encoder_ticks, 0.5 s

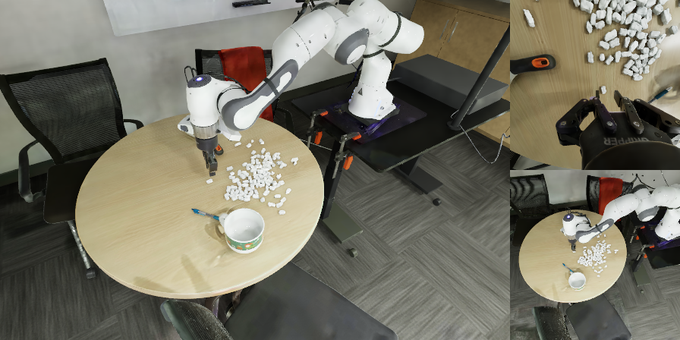R joints 13 66 -23 -61 24 123 -2, 773 -7 64, 1 1 -100, 17 99 1, 39. Camera 1023 710 776, -38 -61 -69, -86 52 1
2196,2797,1788,1355,2324,3447,2022,39

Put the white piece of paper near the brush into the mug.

2177,2841,1797,1426,2314,3427,1991,39
